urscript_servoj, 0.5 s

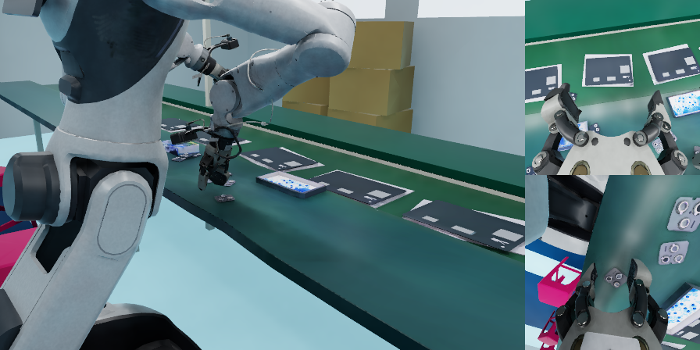R joints -12 -58 -29 -115 -40 -16 49, 172 -30 36, -17 27 -95, 91 40 -5, 56. L joints 89 -85 -94 -127 79 -8 -63, 460 246 239, 82 -12 -56, -15 -99 -1, 121. Camera -422 -1025 428, 58 75 -30, 79 -61 0
servoj([-0.2181, -1.0147, -0.5002, -2.0062, -0.7021, -0.2801, 0.8500]) # right
rq_move(136) # right
servoj([1.5517, -1.4849, -1.6372, -2.2143, 1.3703, -0.1332, -1.1010]) # left
rq_move(0) # left

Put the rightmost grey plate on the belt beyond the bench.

servoj([-0.3062, -0.9197, -0.4368, -2.0932, -0.6612, 0.0646, 0.9920]) # right
rq_move(137) # right
